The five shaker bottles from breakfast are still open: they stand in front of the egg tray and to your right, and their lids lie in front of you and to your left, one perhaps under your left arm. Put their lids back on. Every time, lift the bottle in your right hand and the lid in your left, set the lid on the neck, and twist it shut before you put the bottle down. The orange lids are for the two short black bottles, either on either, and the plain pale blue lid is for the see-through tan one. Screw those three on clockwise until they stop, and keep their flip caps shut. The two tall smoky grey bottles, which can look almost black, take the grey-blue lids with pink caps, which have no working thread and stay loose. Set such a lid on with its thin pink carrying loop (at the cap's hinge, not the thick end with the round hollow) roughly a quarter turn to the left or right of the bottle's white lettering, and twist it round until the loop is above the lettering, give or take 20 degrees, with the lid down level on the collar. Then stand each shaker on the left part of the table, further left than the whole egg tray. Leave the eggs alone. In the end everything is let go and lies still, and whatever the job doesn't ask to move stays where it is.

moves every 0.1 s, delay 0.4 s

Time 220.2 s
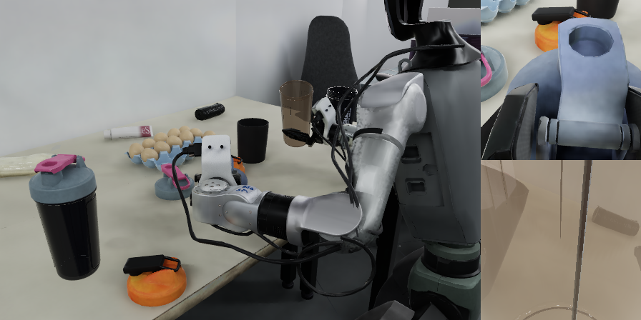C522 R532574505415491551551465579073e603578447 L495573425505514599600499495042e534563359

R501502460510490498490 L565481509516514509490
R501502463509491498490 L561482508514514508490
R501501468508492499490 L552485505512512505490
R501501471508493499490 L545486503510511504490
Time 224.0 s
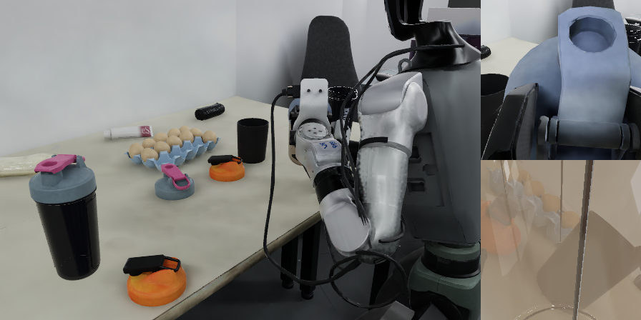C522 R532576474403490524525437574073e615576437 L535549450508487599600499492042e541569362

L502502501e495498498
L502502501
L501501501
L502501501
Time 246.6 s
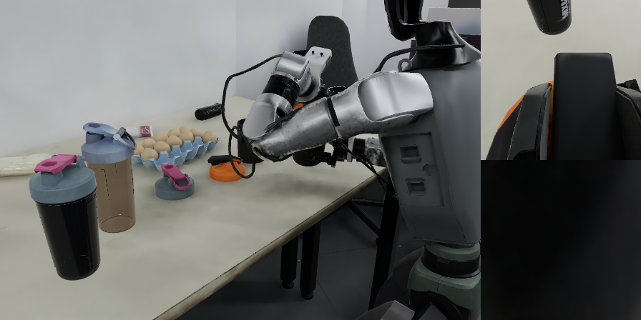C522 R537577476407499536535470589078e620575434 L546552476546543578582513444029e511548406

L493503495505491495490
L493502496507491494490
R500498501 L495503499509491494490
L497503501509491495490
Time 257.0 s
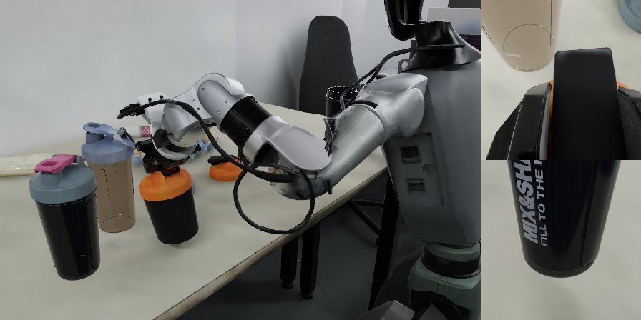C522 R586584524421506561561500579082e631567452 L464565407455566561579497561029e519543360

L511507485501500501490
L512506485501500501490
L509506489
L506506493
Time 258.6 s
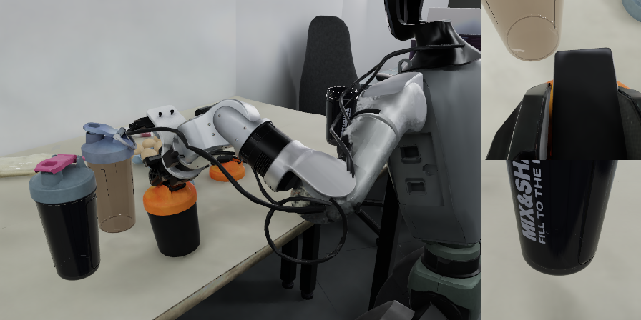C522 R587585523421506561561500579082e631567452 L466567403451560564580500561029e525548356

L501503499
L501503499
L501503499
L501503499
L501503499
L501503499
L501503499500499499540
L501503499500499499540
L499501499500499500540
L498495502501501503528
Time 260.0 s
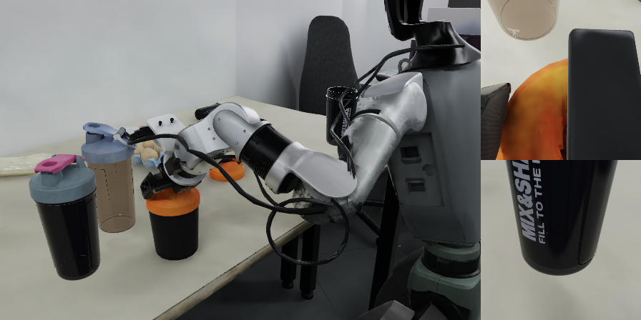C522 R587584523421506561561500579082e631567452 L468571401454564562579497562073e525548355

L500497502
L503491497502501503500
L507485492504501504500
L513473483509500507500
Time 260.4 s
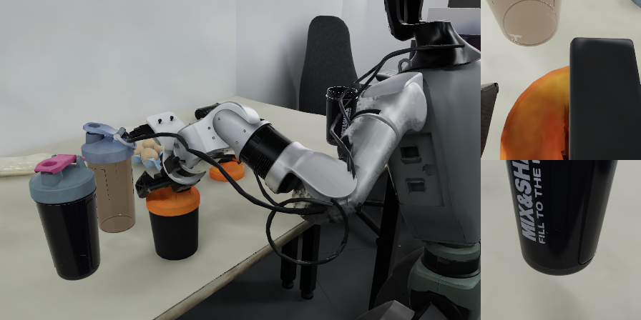C522 R587584523421506561561500579082e631567452 L467569402453563562579498562081e525548355

L518463478513500510500
L517461494512501509500
L514463515509504508500
L507485543504505502500
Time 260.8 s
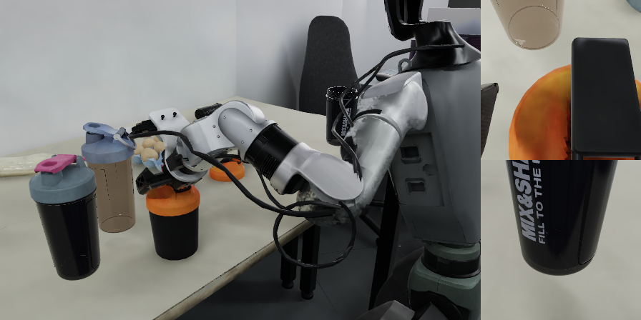C522 R587584523421506561561500579082e631567452 L468566400451559564579499562081e527549354

L500506559500504497500
L497525569496503493486
L497537568493502491486
L496546565491501490488
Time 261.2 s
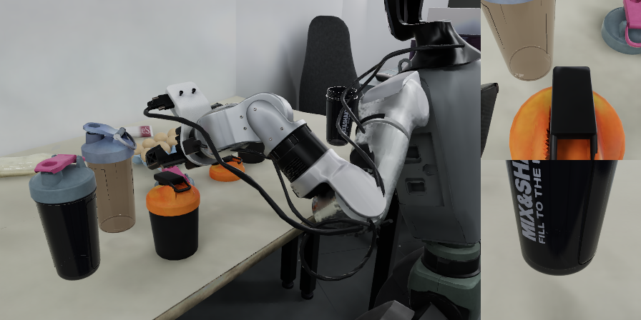C522 R587584523421506561561500579082e631567452 L473553400446544572580500560081e530551353

L496550563489501490495
L496552555489500492500
L494551547489499494500
L494546537490499496500
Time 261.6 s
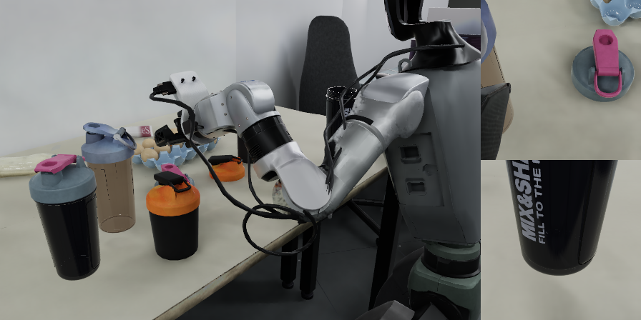C522 R587584523421506561561500579082e631567452 L471555424449544574582498557068e520554366

L494539531492499497500
L496525517494499498500
L499513509497500499500
L500503503
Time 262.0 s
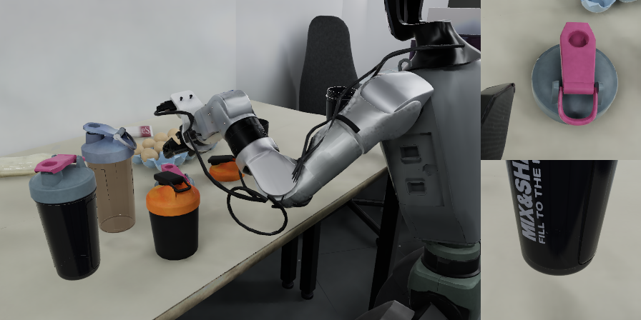C522 R587584523421506561561500579082e631567452 L469570443454554570582496557065e514557381

L502500504
L502501504
L502500504
L502500503
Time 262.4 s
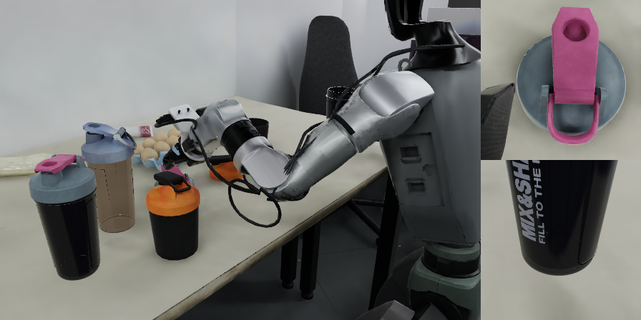C522 R587584523421506561561500579082e631567452 L467578448454559566581497559065e514558387

L501499502
hold
hold
hold
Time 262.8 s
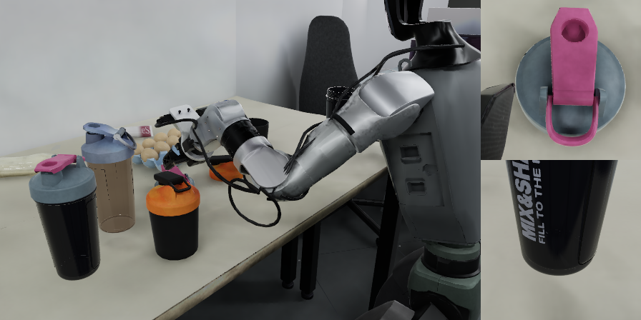C522 R587584523421506561561500579082e631567452 L468578449454560566581498558065e514558387

hold
R492502507499497500500 L496506506
R484504515499494501500 L491511512499501501500
R477507521499492500500 L486517516
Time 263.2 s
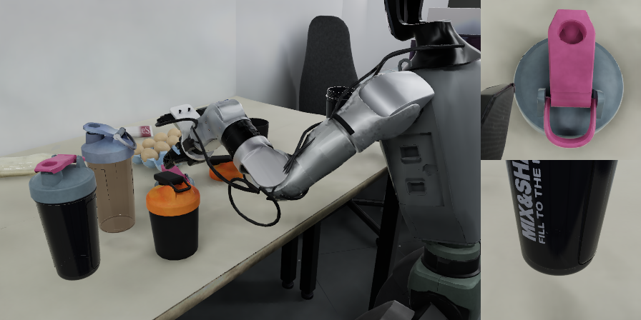C522 R587584523421506561561500579082e630567452 L468578449454560566581498558065e514558387

R476511521498492499500 L484520517
R477510518499494498500 L484521517
R478510515498495498500 L484521516
R481509512499496498500 L487518512
R482507511499497499500 L490515509
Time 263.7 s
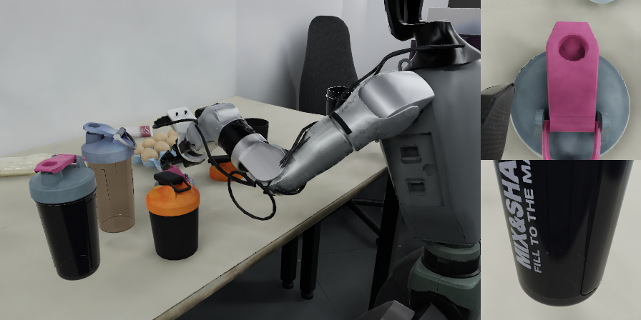C522 R581584529417504555555501583082e625567459 L465581454454559566582499558065e513557391

R485506508 L493510506498500500492
R487504506 L495507504499501500492
R490503502 L498504502499501500487
R492502501 L499502501500501501491
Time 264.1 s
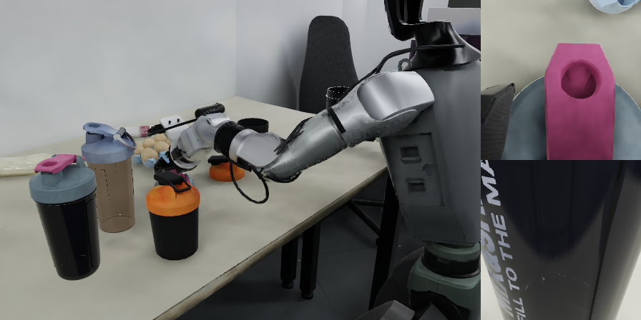C522 R573586535414505551551502586082e617566468 L460587459454559566581499558065e512555399

R493500499501498499460 L500500502500501501460
R493499499501498500460 L500499502500500501460
R494499499501499500460 L501500502499500500464
R494499499501499500460 L501500502500500500467
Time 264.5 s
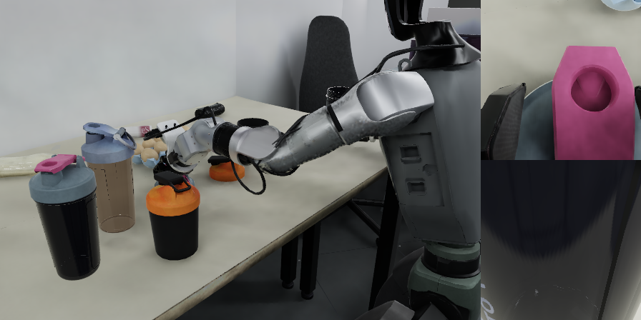C522 R570588538414506551551502586082e612565472 L458590460454560565581499558052e512553402

R494498499500499500460 L502500502500501500467
R495499499500498500460 L500500501500500500467
R496499499
hold
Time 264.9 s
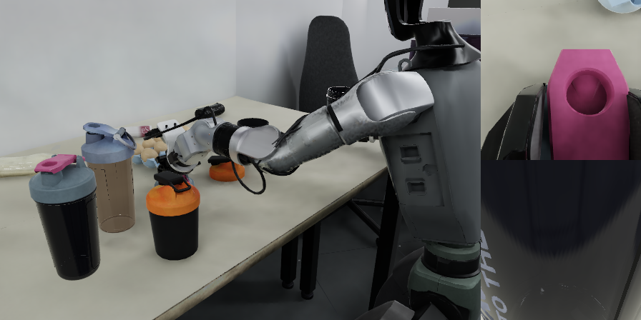C522 R570588538414506551551501586069e612565472 L458589461454560566582499558034e512553402

hold
hold
R500496500 L505488502500505501490
R499492500 L510477503500510502490
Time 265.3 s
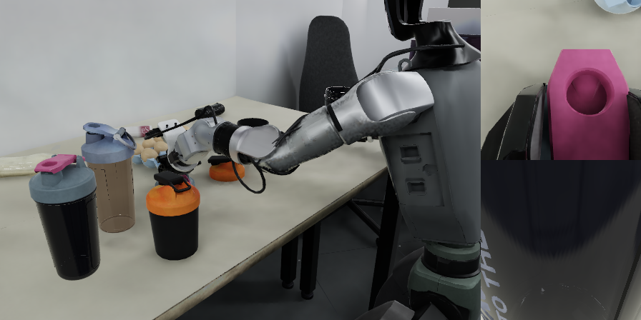C522 R569588537413506550550502587069e611565473 L458589461454560566582499557034e512553402

R493487496502496500490 L523466508501519504490
R487482493503493501490 L535463513502525504490
R477482486505489501490 L548463516503531505490
R470485480506487501490 L555465517504533505490
R464490474508486500490 L560467516504534505490
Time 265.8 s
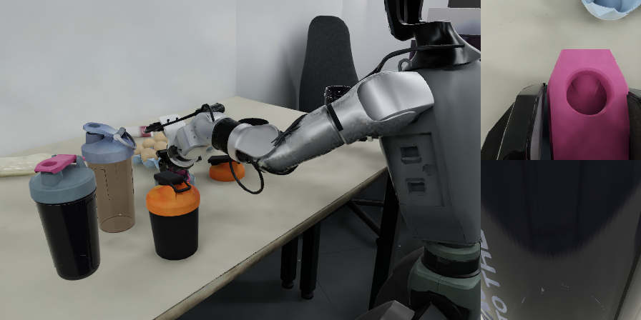C522 R568587537413506548549501587069e612565472 L460585461457560568586502552034e512552400

R461494470508485499490 L562468516505535505490
R460493469510487499490 L564468514505535505490
R461493469511488499490 L565466513506535505490
R464494468511490499490 L567466512506534505490
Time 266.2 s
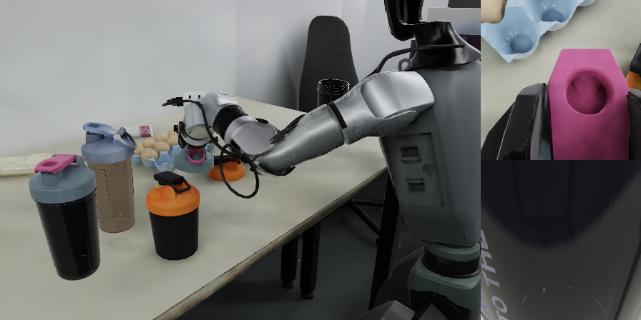C522 R560582532407503538538496593069e613566471 L475573466481555581598507519034e510550395

R468496469511492498490 L567467510506534504490
R472495472510493498490 L568468509507534503490
R475496474509494498490 L569468508507534503490
R478497478507495499490 L564469507506531502490
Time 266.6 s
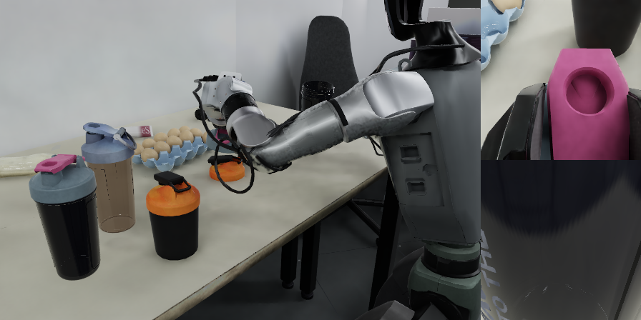C522 R547580521403502522522486596069e611568469 L497563472513551585597512478034e509547394

R480497480506495500490 L558471505506529502490
R488498489504497500490 L546475505505524500490
R494496495 L537478504505520499490
R497495500 L519486503503511499490
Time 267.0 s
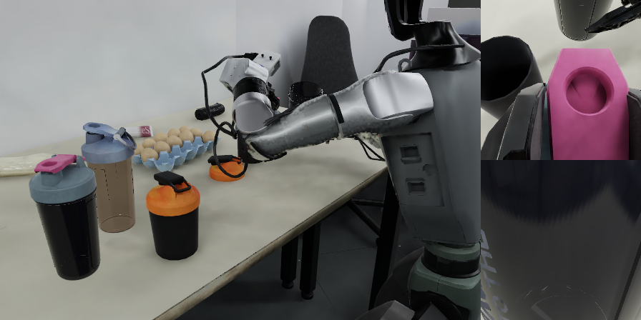C522 R537579511401502514513474596069e609570467 L521552475545547576579520442034e508544399

R498496501 L507492501502504499490
R499497501 L499496500
R499497501 L499496501
R499498501 L499496501
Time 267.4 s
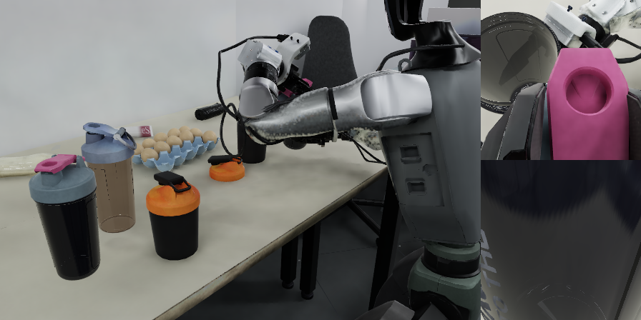C522 R534579507401502510509470595069e609570467 L538544477564544562558525423034e509541407

R499498501 L499496501
L499496501
L499496500
L499497500
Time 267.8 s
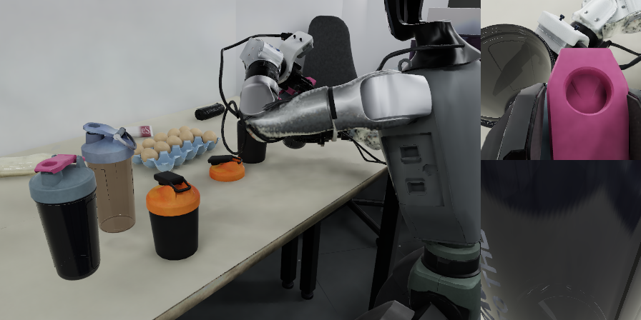C522 R533579507401502510509469595069e608570467 L539544477566544561556525421034e509540408

hold
hold
hold
hold
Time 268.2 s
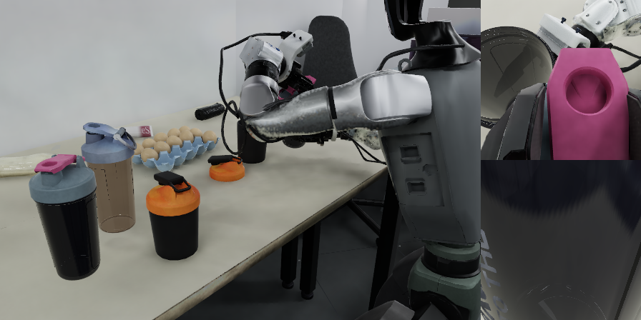C522 R533578507401501510509469595069e608570467 L538543477566543562557526422034e509540408

R502500500 L507497512498502503490
R503499501 L513494524496503506490
R504498501 L519494537494504510490
R506499501 L518497542492504512490
R507499501499500499490 L515498541492503512490
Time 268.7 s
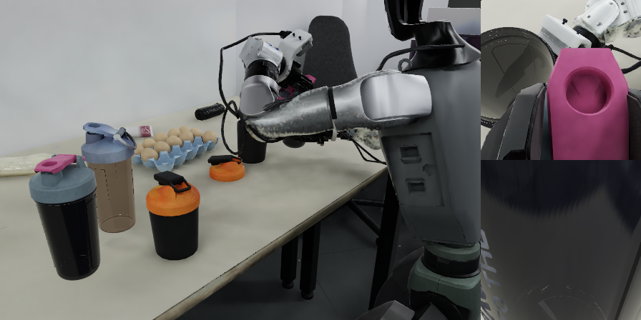C522 R533578507401501511510469595069e608570467 L538542478566543562557526422034e510539409

R507500501 L510500537493502512490
R505500501 L502502526494500509490
R504501500 L499504518496500507490
R503501500 L493508510496497507490
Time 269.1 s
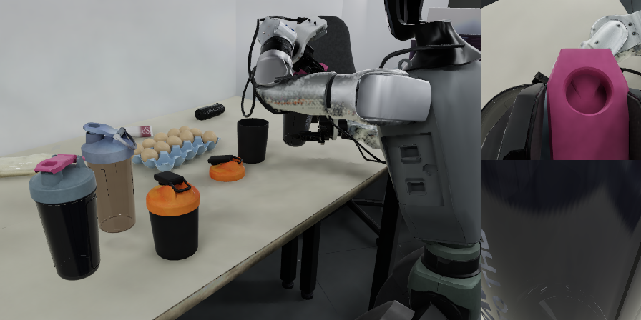C522 R534578507401501511510469595069e609570467 L548537490567551554547527416034e518530423

R503501500 L494512507495495508490
R503501501 L491513505496494507490
R503501501 L493514504498495505490
R502501500 L489511502500495503490e486509496
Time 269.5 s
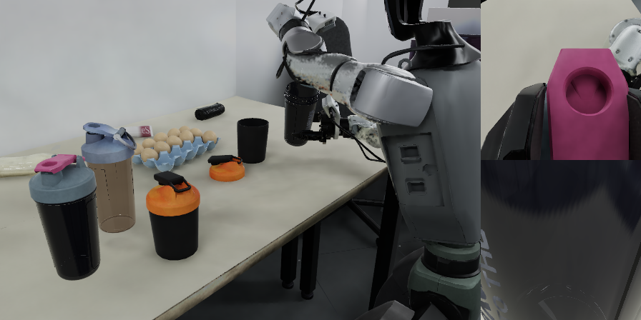C522 R535577507401501511510469595069e610570467 L552536499564559549543526413034e531520433

L489508499500495502490
L489504497500495502490
L490504496501496501490
L492503495503497497490
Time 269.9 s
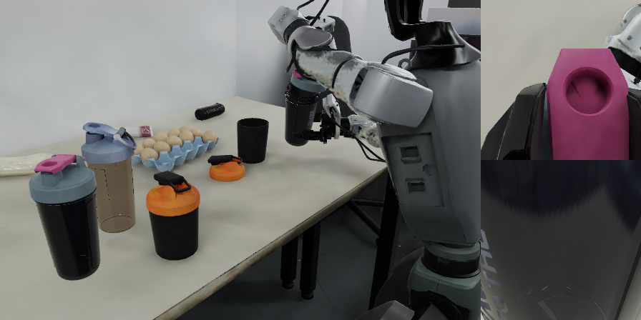C522 R535577507401502511510469595069e610570467 L550539501559563551547524415034e535520434

L491502495505497494490
L492502497506497491490
R500499502 L495503498507498490490
R500499502 L499504500506500492490
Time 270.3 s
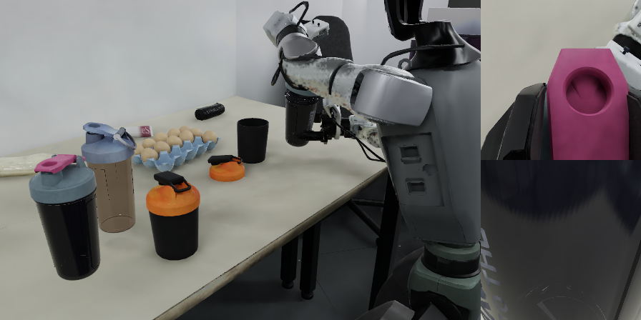C522 R535578507401502510509470595069e610570467 L547541500557561555552525418034e528524431

R500499502 L501504501505501495490
L503505502502502498490
L503505502
L503504501
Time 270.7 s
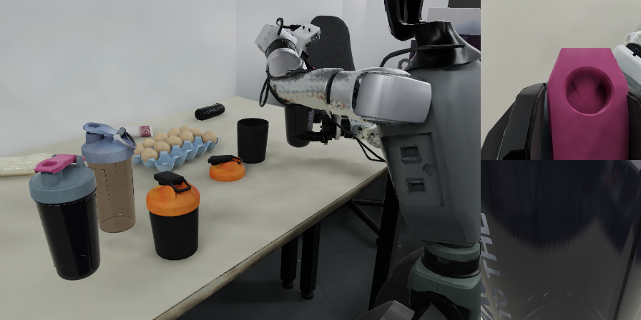C522 R535578507401502510509470595069e610570467 L544542500561549562559524423034e523530428

L502503500
L502502499
L502502499
L503502499
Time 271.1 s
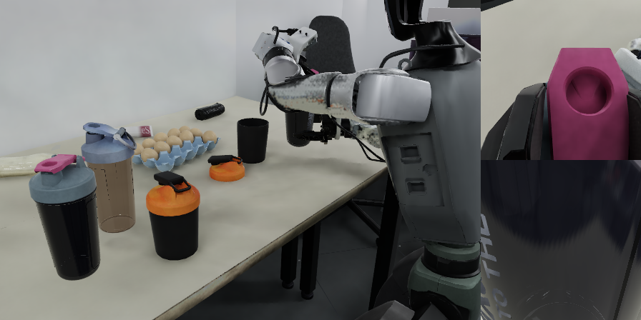C522 R535578508401502511510470595069e610570467 L544543501563545563559524423034e522532428

L503502499
L502502499
L502502499
hold
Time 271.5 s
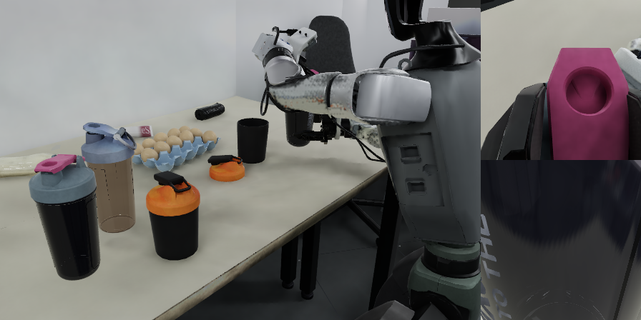C522 R535578508401502511510470595069e610570467 L544543501563545563559524423034e522533428

hold
R500501500498505501490 L498501503498494499490
R500503500495511503490 L497502507495489497490
R500504501493517504490 L494503510492483494490
R499505501491520505490 L492504512491479492490
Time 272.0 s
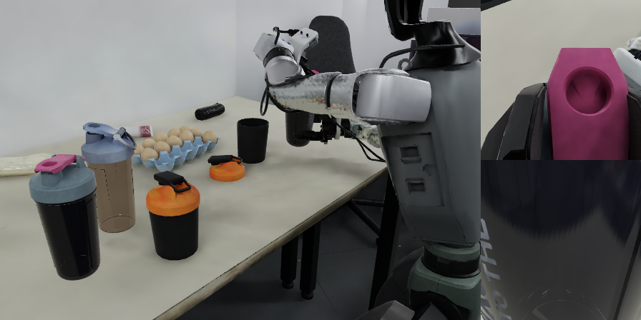C522 R535578507401502511509470595069e610570466 L545544500564545563558525423034e523533428

R500504502491523505490 L491503513491476493490
R500504502490525504490 L490504514490474493490
R501504501490526503490 L489504514489473494490
R501505501490526502490 L488506513488473494490
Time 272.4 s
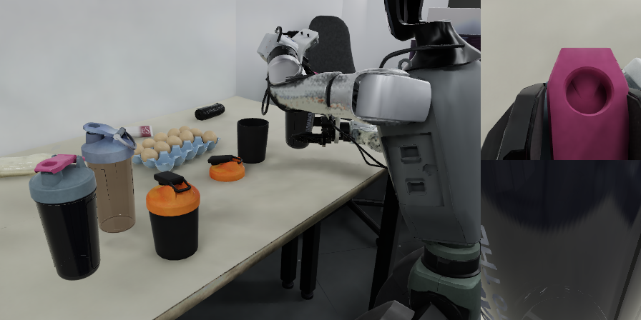C522 R535579507403500523523476594069e611572462 L544545503557547567568519429034e523532428

R501506499491524501490 L486507511488474495490
R501506498491523500490 L486508510489475496490
R501505497492520499490 L486508508490477497490
R501505496493518499490 L487509506491479498490
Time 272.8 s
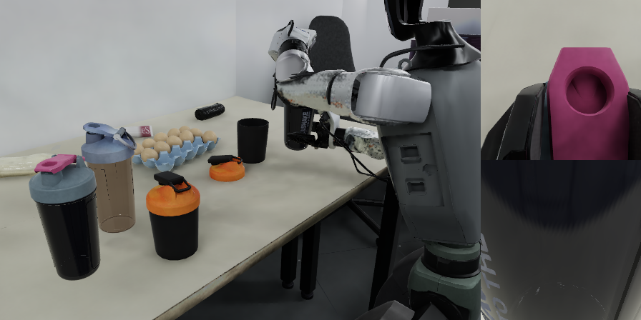C522 R535580509414499551551490585069e609576454 L543546508539552576586508450034e527530431

R500503496497510499490 L489507503494486498490
R499501496499504499490 L491505500496492499490
R499499496 L492503499498497500490
R499498496 L493502499
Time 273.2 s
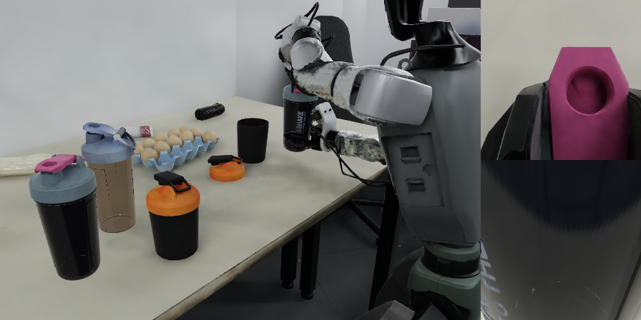C522 R536582509432505573573500569069e605578447 L541547512520560577597501474034e534525435

R498498496 L494501499
R498498496 L494501499
R498498497 L495501499
R499498497 L496501500
